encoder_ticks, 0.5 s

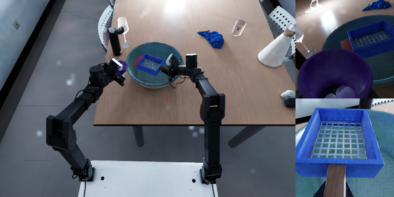R joints 7 135 114 -16 -50 -30, 580 -99 153, 40 83 -40, 90 -44 -2, 20. L joints -12 99 74 8 18 26, 509 153 240, 83 -47 -30, -55 -77 -31, 64. Camera -127 -28 980, 52 3 -85, 2 -100 -2
2125,3586,3343,1870,1478,1707,20,1915,3177,2885,2144,2247,2340,64

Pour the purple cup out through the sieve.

2125,3586,3343,1870,1478,1709,0,1841,3323,3125,2044,2104,2456,50
